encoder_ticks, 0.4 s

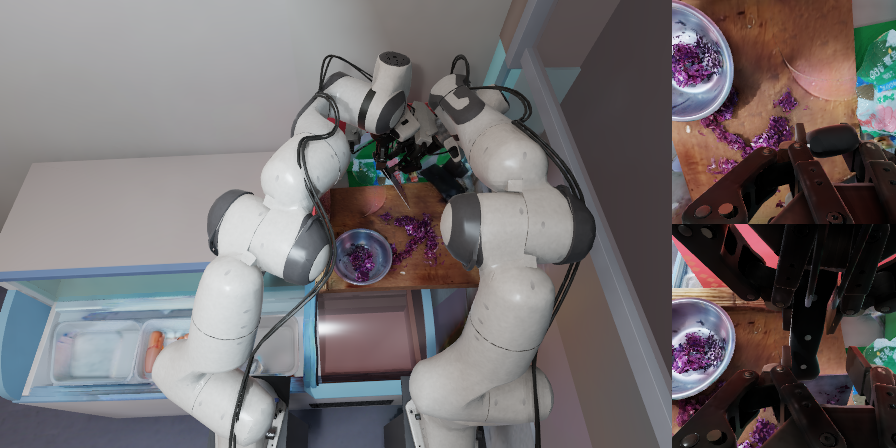R joints -2 23 -3 -102 49 108 60, 632 -140 239, -2 71 -70, 100 0 -2, 48. L joints -30 34 0 -74 0 106 64, 625 -106 252, -1 2 -100, 100 -9 -1, 30. Camera -102 -1 1136, 51 2 -86, 0 -100 -2
2021,2308,2013,892,2604,3276,2732,48,1710,2438,2050,1206,2046,3259,2780,30

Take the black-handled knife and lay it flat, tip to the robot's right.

2023,2316,2013,884,2604,3283,2731,48,1712,2427,2050,1197,2041,3272,2782,0
